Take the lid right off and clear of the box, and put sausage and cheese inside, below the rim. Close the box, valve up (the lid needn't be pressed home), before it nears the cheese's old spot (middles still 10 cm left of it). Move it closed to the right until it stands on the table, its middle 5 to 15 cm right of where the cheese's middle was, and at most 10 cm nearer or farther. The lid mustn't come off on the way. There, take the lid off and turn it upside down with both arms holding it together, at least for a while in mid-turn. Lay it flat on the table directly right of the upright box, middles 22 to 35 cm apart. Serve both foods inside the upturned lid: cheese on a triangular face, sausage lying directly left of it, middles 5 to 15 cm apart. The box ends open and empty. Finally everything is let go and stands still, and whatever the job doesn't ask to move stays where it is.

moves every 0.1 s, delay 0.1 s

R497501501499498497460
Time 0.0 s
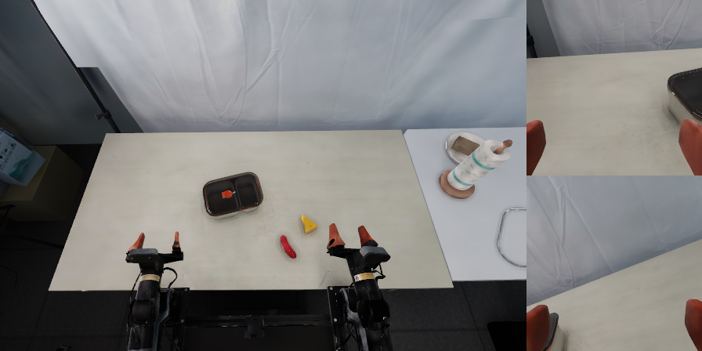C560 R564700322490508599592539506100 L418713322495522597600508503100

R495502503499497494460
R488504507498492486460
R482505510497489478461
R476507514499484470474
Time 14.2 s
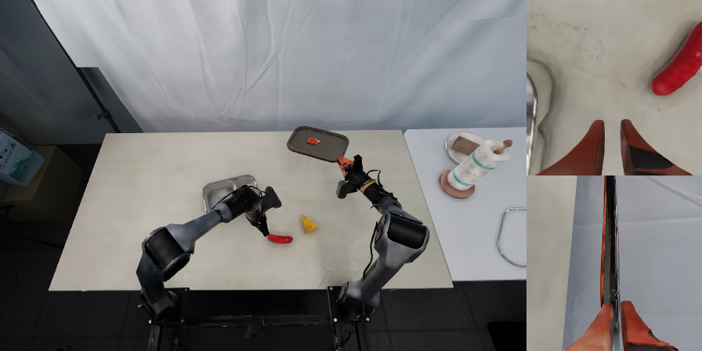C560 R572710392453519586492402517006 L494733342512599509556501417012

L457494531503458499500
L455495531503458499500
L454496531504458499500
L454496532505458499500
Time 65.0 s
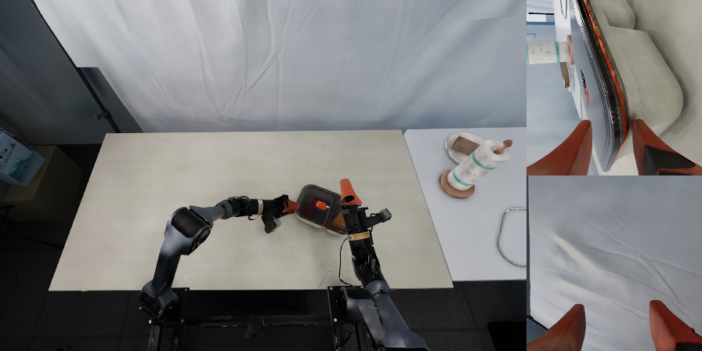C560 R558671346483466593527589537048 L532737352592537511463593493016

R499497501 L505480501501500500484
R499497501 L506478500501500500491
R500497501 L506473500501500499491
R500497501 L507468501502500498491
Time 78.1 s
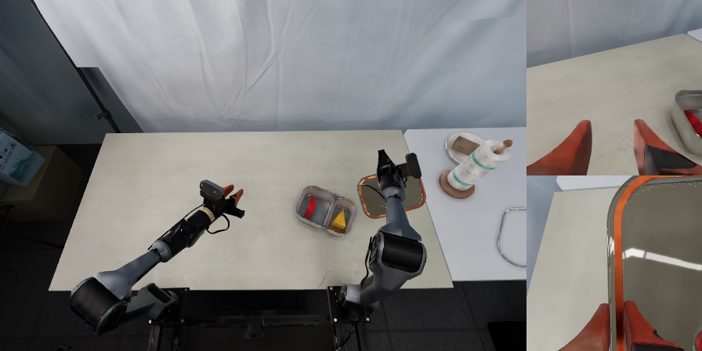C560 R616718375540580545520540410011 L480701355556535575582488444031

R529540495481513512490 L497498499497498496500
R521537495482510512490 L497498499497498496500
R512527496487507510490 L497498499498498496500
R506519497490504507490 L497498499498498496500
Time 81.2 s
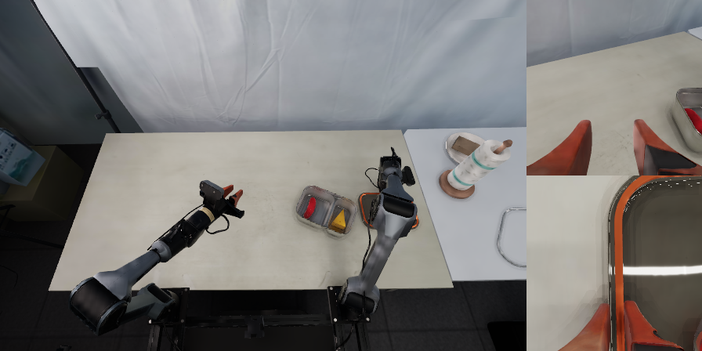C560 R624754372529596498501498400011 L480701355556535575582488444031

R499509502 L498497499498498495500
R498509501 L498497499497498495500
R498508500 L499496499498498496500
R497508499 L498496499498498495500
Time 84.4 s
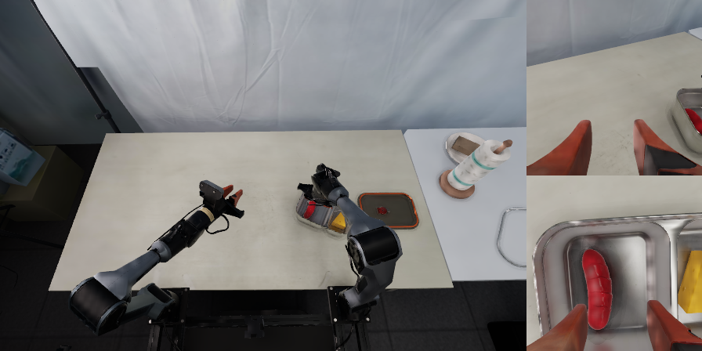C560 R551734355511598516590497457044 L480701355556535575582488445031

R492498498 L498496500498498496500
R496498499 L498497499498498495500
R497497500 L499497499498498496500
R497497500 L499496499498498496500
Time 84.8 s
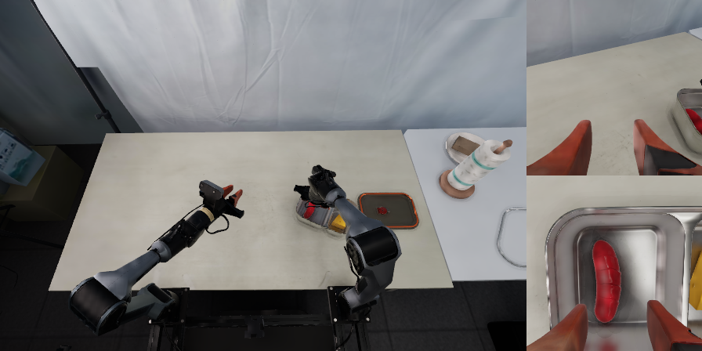C560 R550734355510598517591498459044 L480701355556535575582488445031

R498498499 L499497499498498496500
R498498499 L499496499498498495500
R498498499 L499497499498498495500
R498498500 L499497499498498495500
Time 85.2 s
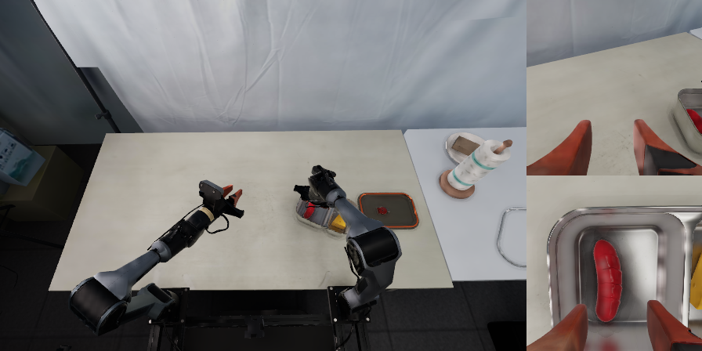C560 R550734355510598517591498459044 L480701356555535575583488445031

R498498500 L499496499498498496500
R498498500 L499496499498498496500
R498498500 L499497499498499496500
R498498500 L500497499498499495500
R499498500 L499497499497499495500
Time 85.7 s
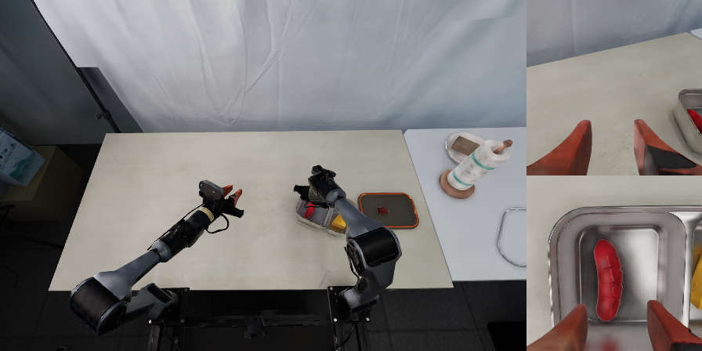C560 R549734355509598517591499459044 L480701355556535575582489445031

L499496499498498495500
L499496499498498495500
L499496499498498496500
L498496500498498496500
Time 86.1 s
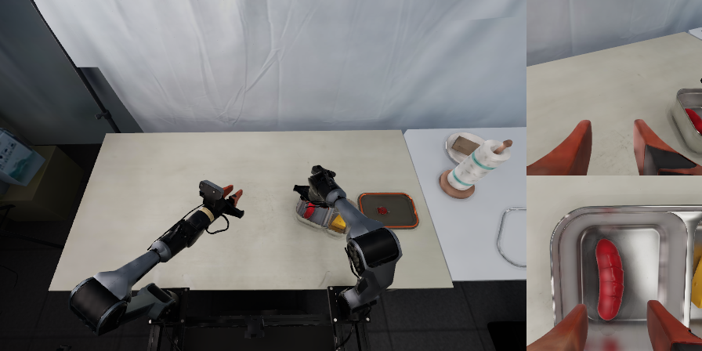C560 R549733355509598518591499459044 L480701355556535575582488445031

L498496500498498496500
R500505500 L498496500498498495500
R500510500501500502500 L499497499498498496500
R500521501502500504500 L499496499498498496500
R500532502502500506500 L499496499498498496500
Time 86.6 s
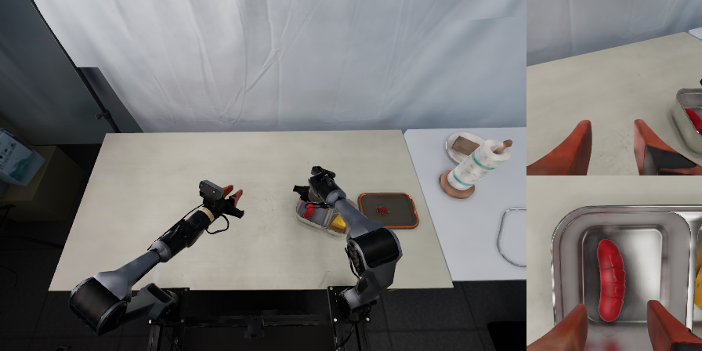C560 R549736355507598519592501460044 L480701356556535575582488445031

R501537503502500507500 L498496499498498496500
R502541504502500507500 L499496499498498496500
R502536504501500505500 L499497499498498495500
R502531504501500503500 L499497499498498496500
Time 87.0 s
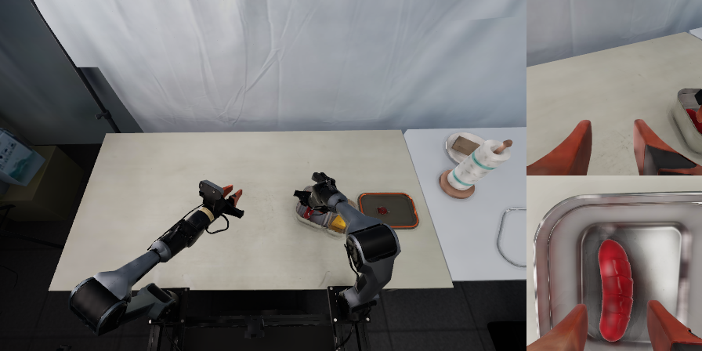C560 R549747356499597522591510461044 L480701356555535575583488445031

R502524504 L499497499498498496500
R502521503 L499496499498498496500
R502517502 L499496499498498495500
R502514501 L500497498497499495500
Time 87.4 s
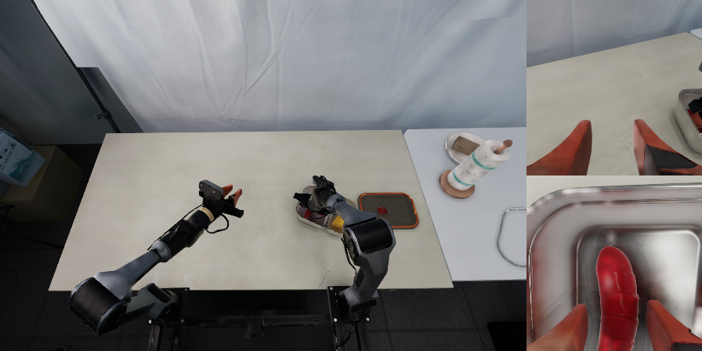C560 R548752357498597524591512461044 L479701356555535576583488445031

R503510500 L500497499497499495500
R503508499 L499497499498499495500
R503507498498501500468 L499496499498498496500
R503506498498501500468 L499496499498498496500
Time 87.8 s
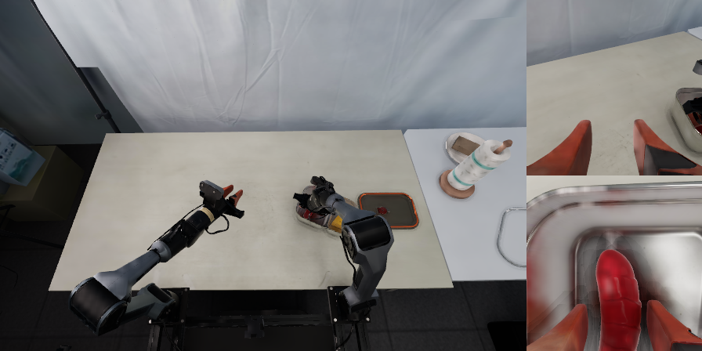C560 R548753358498597524591512461032 L480701355556535575582488444031

R503506498498501499481 L498496500498498496500
R503506498498501499486 L498497500498498496500
R503506498498501499486 L499497499498498496500
R503506498498501499486 L499496499498498496500
R503503497 L499496499498498496500
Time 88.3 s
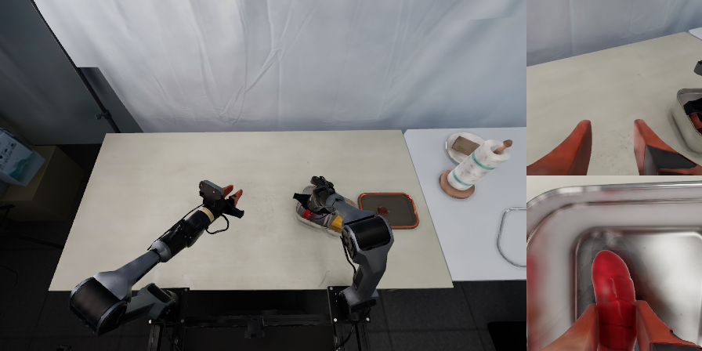C560 R548753358498597524591512461026 L480701356556535575582488445031

R503500497 L499497499498498495500
R504490495 L499497499498498495500
R504479493499500499490 L499496499498498495500
R510465494501496499490 L499496499498498496500
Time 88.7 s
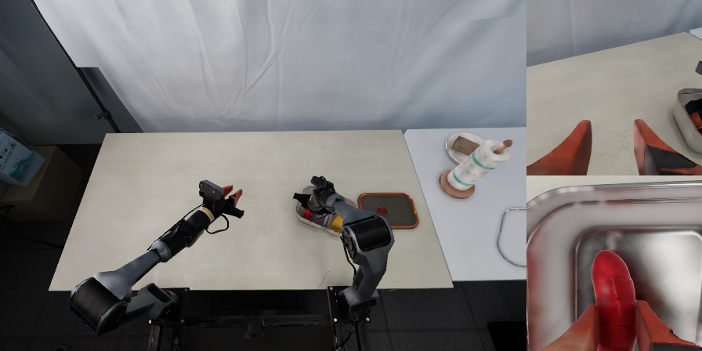C560 R548751357498597523591511461026 L480701356555535575583488445031

R516455496503493498490 L499497499498498496500
R532454498503490497490 L499497499498498496500
R543456499504489496490 L499497499498498495500
R557467499502492495490 L499496499498499495500
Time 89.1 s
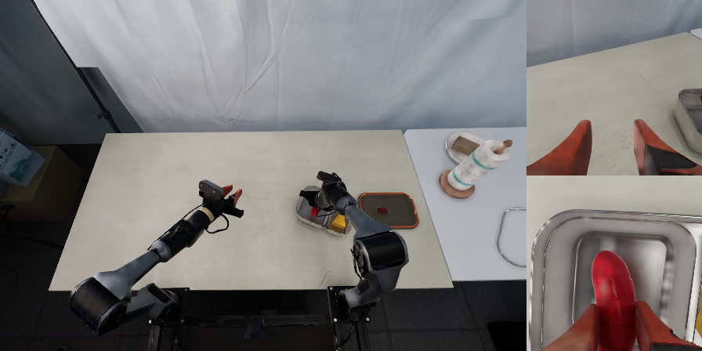C560 R557737356498596527595511471026 L479701356555535576583488445031

R565476498500494494490 L500496499498499495500
R571487498498497494490 L500497498498499495500
R572493498497498495490 L499497499498498496500
R572501499496498496490 L499496499498498495500
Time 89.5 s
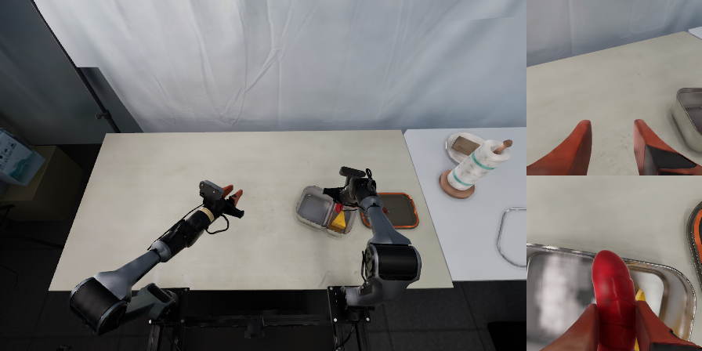C560 R579731355502596527597505475026 L480701355556535575582488444031

R572507499494497497490 L499496499498498495500
R565514498493495498490 L498496499498498495500
R559516498493493499490 L498497499498498496500
R542515499495493500490 L499497499498498496500
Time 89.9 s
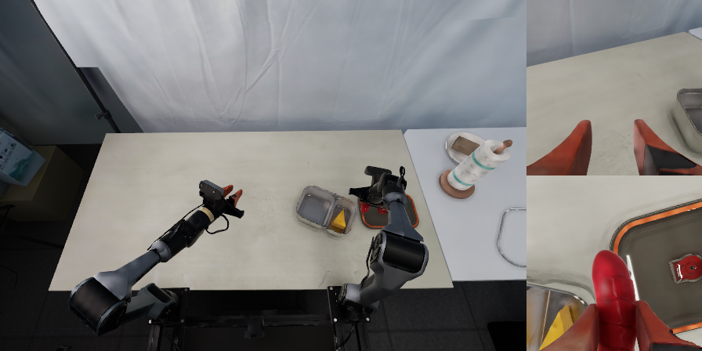C560 R602733355504597523598501479026 L480701355556535575582488445031

R529512499496494501490 L499496499498498496500
R514508499497497501490 L498497499498498496500
R506505500 L499497499498498495500
R502503500 L499497499498498495500
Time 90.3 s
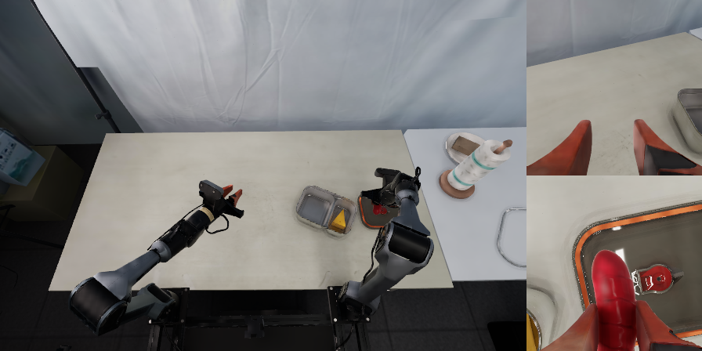C560 R608736355503598520599500484026 L480701356555535575583488445031

R502502500 L499497499498498496500
R502502500 L499496499498498496500
R502502500 L499496499498498496500
R502503500 L499497499498499495500
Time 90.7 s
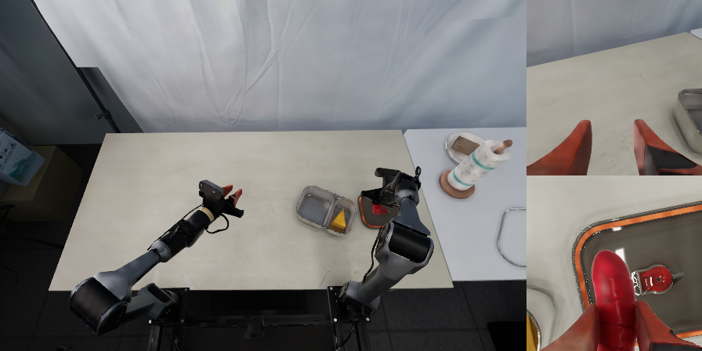C560 R608736355503598520599500484026 L479701356555535576583488445031

R502503499 L500497498498499495500
R502503499 L500497498497498495500
R502503499 L499497499498498496500
R502503499 L498497500498498496500
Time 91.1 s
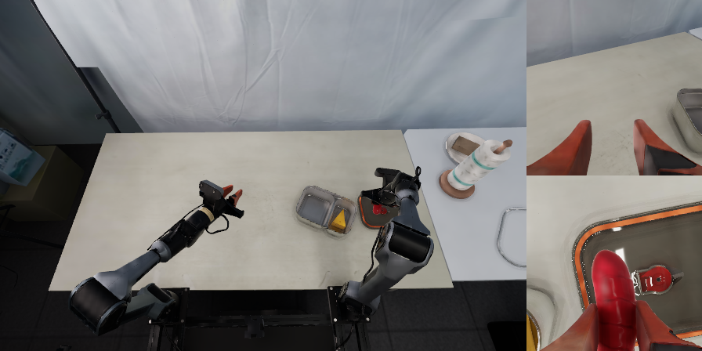C560 R608736355503598520599500484026 L479701356555535575583488445031

R502503499 L499496499498498496500
R502503499 L499496499498498496500
R501506499 L499497499498499496500
R501508500 L500497499498499496500
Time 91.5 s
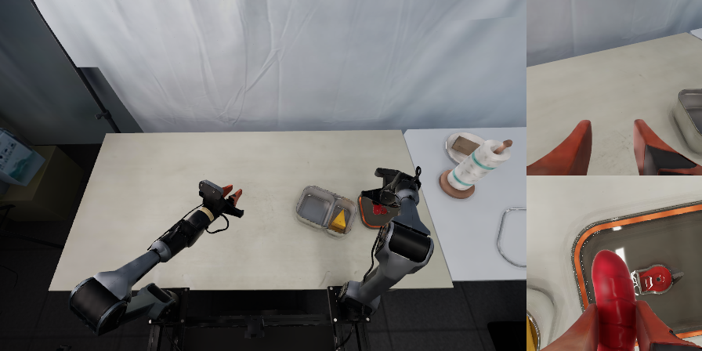C560 R608736355503598520599500484026 L479701356555535576583488445031

R500516501 L500497499498498495500
R500524501 L499496499498498495500
R499531501500502500490 L498496499498498495500
R498535501 L499497499498498496500
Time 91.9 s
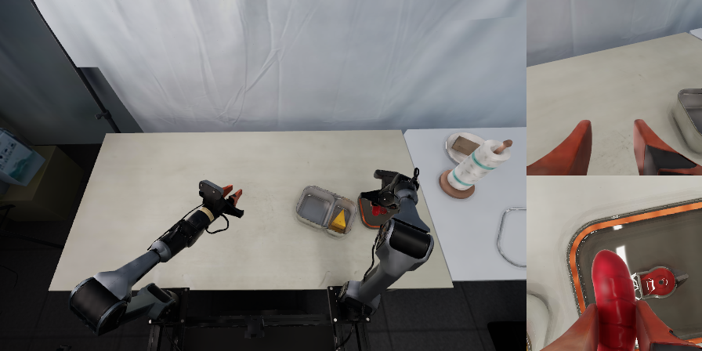C560 R609742355502598519599501484026 L479701356555535575583488445031

R498532501 L499497499498498496500
R498528502 L499497499498499496500
R498521501 L499497499498499495500
R498516501 L499497499497498495500
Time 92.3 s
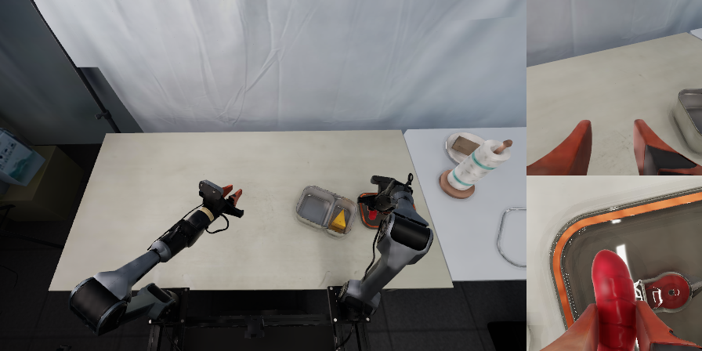C560 R609751355503598519598501482026 L480701355556535575582488444031

R497512501 L499496499498498496500
R497509500 L499496499498498496500
R497506500500500500514 L499497499498498496500
R497506499500500501514 L498497499498498495500
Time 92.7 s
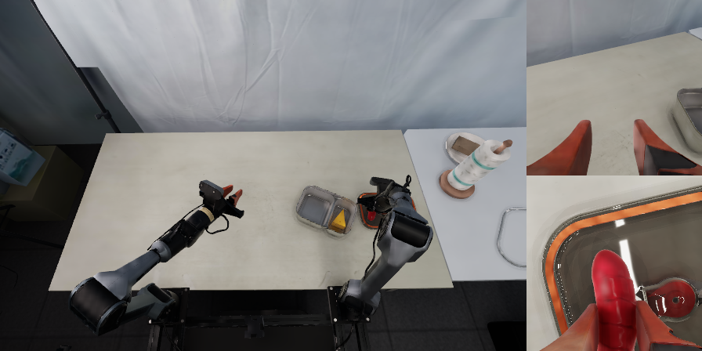C560 R609753356503598520598500481029 L480701356556535575582488445031

R497506499500500501511 L499496499498498495500
R497505499 L499496499498498495500
R497504499 L499497499498498496500
R497504499 L499497499498498496500
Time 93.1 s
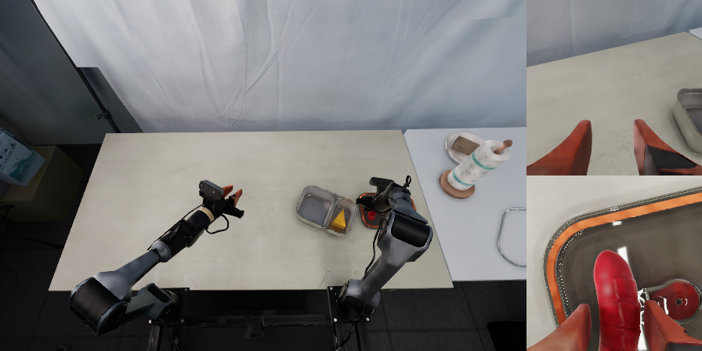C560 R609753356503598520598501482040 L480701356555535575583488445031

R497504499 L499496499498498495500
R497500498 L499496499498498495500
R498496498 L499497499498498495500
R498484497500498499500 L499497499498499496500
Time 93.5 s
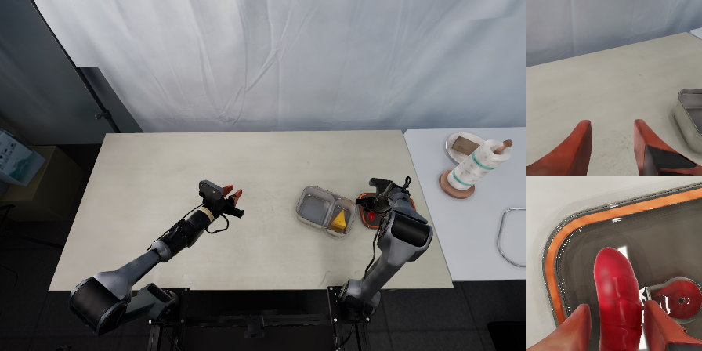C560 R608754355502598519598501481040 L479701356555535576583488445031

R497473497501495498500 L499496499498499496500
R492458496502487495500 L500496499498498495500
R487450495502479493500 L499497499498498495500
R478448493502470491500 L499496499498498495500
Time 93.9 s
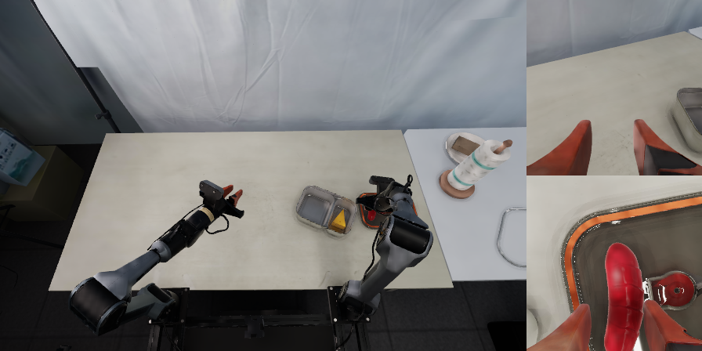C560 R606744355503597522600499491040 L480701356555535575583488445031

R471451491501465490500 L499496499498498495500
R463461489499461490539 L499497499498498496500
R459471486496460491539 L499497499498498496500
R457485483493460492525 L499497499498498496500
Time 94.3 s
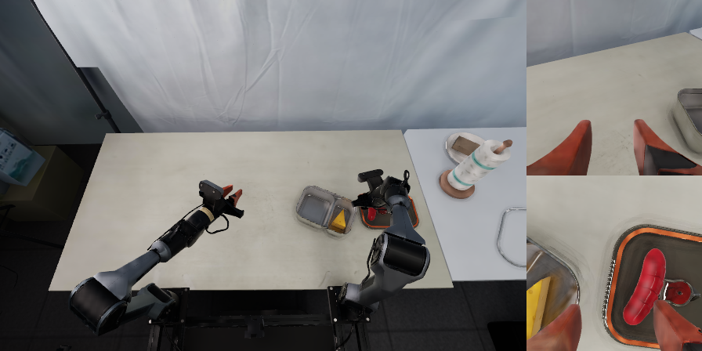C560 R595730354502597525594490532073 L479701356555535576583488445031

R458493482491460493506 L499496499498498496500
R462504483489461494500 L500496499498499496500
R466512483487461495500 L500497498498499495500
R474518486486465496500 L500497499497498495500
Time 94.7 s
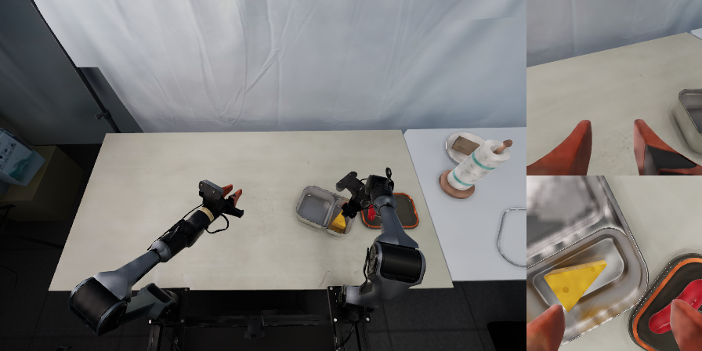C560 R581730350498599516570490571078 L479701356555535575583488445031

R481525487484469497500 L499497499498498495500
R490522490487477497500 L499496499498498496500
R496515494490484498500 L499496499498498496500
R500506498495491498500 L499497499498498496500
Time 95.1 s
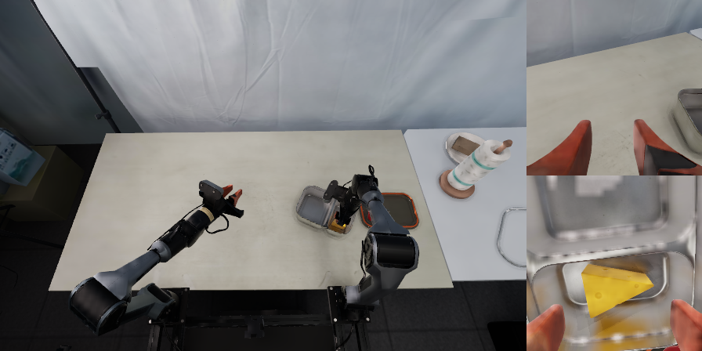C560 R575738347497600501547501588078 L479701356555535576583488445031

R502500500497496498500 L500497499498499495500
R502498500 L500497499498499495500
R502497500 L499497499497498495500
R503498500 L499496499498498496500
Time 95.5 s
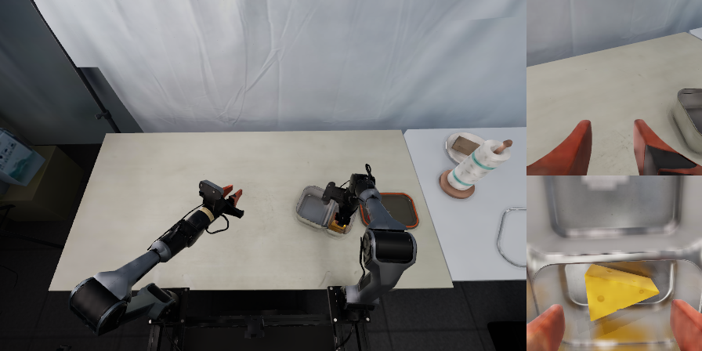C560 R575739347498600499544502590078 L480701355556535575582488444031

R503498500 L499496499498498496500
R503498500 L499497499498498495500
R503497500 L499496499498498495500
R503497500 L499497499498498495500
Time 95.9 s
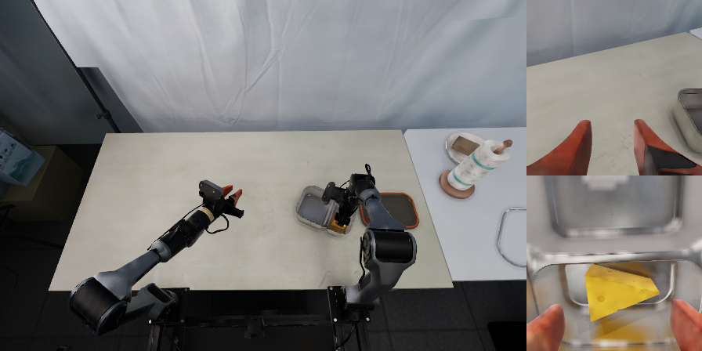C560 R575739347498600499544502590078 L479701356555535575583488445031

R502498500 L499497499498498496500
R502498500 L499496499498498496500
R502499500 L499497499498499496500
R502499499 L500497499498499495500
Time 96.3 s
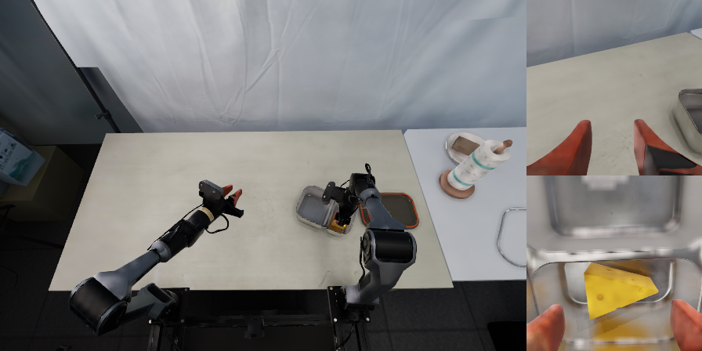C560 R575739347498600499544502590078 L479701356555535576583488445031

R502499499 L500496499497498495500
R502499500 L499497499498498495500
R502499500 L499497499498498496500
R501499499 L499496499498498496500
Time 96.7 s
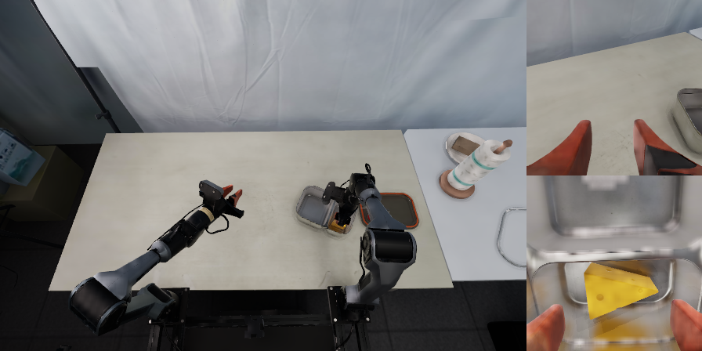C560 R575739347498600499544502590078 L480701356555535575583488445031

R502498500 L499496499498498496500
R502498500 L499497499498498495500
R501498500 L499497499498498495500
R502503500500499500500 L499496499498498495500
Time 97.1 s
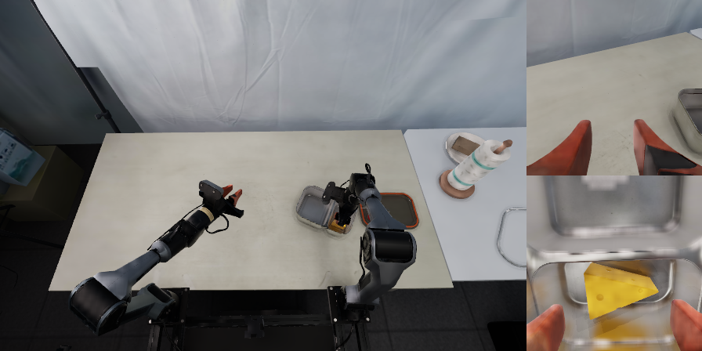C560 R575739347498600498544502590078 L479701356555535576583488445031

R503507500 L499497499498499496500
R505517500500498499500 L499497499498499496500
R507525499500497499500 L499496499498498495500
R507527499 L499496499498498495500
R506524499 L499496499498498495500
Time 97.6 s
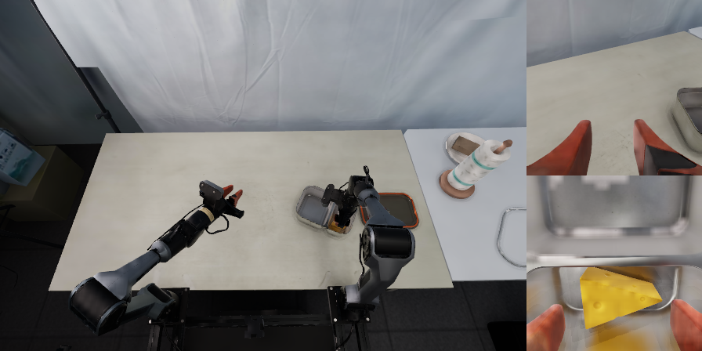C560 R576745347498600498541503591078 L480701355556535575582488445031

R505519500 L499496499498498495500
R504517499 L499496499498498496500
R504512499 L499496499498498496500
R503509499 L499497499498498496500
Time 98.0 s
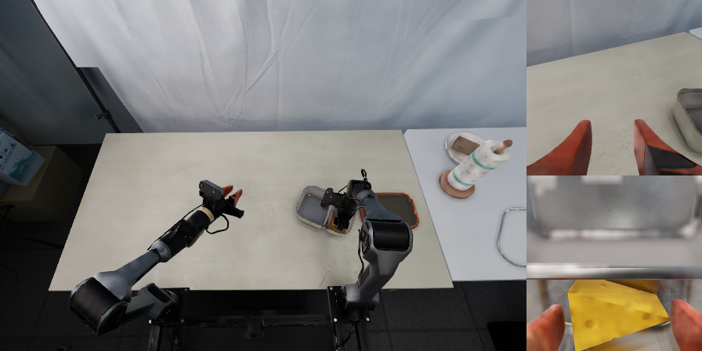C560 R576751348498600498541502591078 L480701356555535575583488445031

R503505499 L499497499498498495500
R503503498 L499497499498498495500
R503502497499500500472 L499496499498498495500
R503502497499500500472 L499496499498498495500
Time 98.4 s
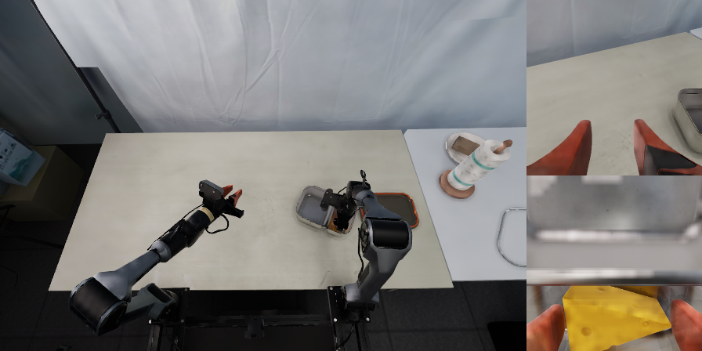C560 R576751348498600499541502591067 L479701356555535575583488445031

R503502498499500500484 L499497499498498495500
R503502498499500500485 L499497499498498495500
R502502498499500500486 L499496499498499496500
R502502498500501500486 L499496499498499496500
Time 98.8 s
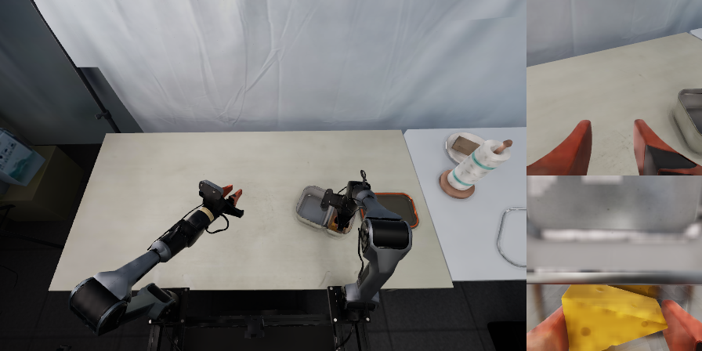C560 R577751348498600499540502592065 L479701356555535576583488445031

R502499498 L499497499498498495500
R502496498 L499496499498498495500
R502486498 L499496499498498495500
R501476499 L499496499498498496500
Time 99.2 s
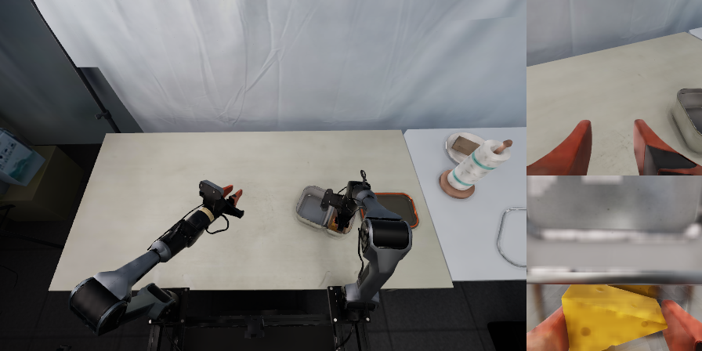C560 R577751348498600498540502592064 L480701355556535575582488445031

R500461501500500500490 L499496499498498496500
R499451503 L499497499498498496500
R507448505503498499490 L499497499498498495500
R516449505505497498490 L499496499498498495500
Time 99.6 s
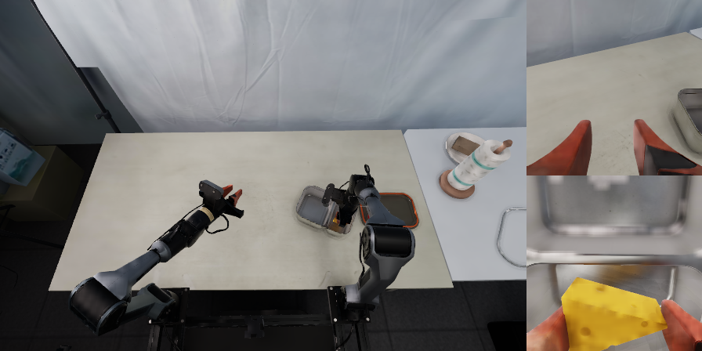C560 R576739349498600499539502592064 L479701356555535575583488445031

R536458506506496497490 L499496499498498495500
R552467507506497496490 L499496499498498496500
R565479508505499495490 L499497499498498496500
R570486509504501495490 L499497499498499496500
